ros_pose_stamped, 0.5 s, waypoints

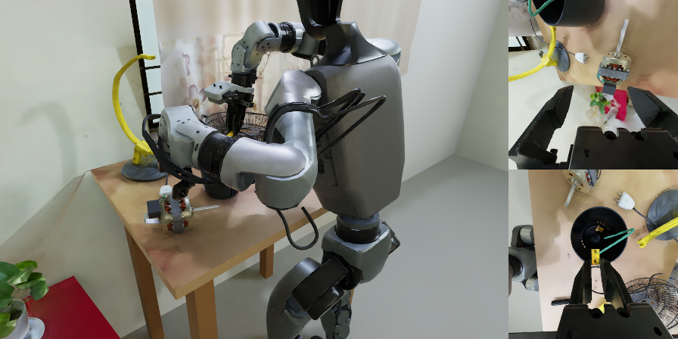R 218 106 161, -3 27 -96, 99 12 0, 10. L 138 303 139, 56 -12 -82, -79 22 -57, 81. Camera -402 533 461, 69 -55 -47, -62 -78 0
right_pose: {position: {x: 0.2181, y: 0.1062, z: 0.1612}, orientation: {x: -0.656, y: -0.742, z: -0.091, w: 0.102}}
right_gripper: {position: 0.0103}
left_pose: {position: {x: 0.1384, y: 0.3032, z: 0.1387}, orientation: {x: -0.582, y: 0.755, z: -0.231, w: 0.193}}
left_gripper: {position: 0.0805}

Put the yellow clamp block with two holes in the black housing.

right_pose: {position: {x: 0.2255, y: 0.1265, z: 0.1632}, orientation: {x: -0.643, y: -0.764, z: -0.035, w: 0.037}}
right_gripper: {position: 0.0000}
left_pose: {position: {x: 0.1385, y: 0.3032, z: 0.1385}, orientation: {x: -0.582, y: 0.756, z: -0.231, w: 0.193}}
left_gripper: {position: 0.0818}
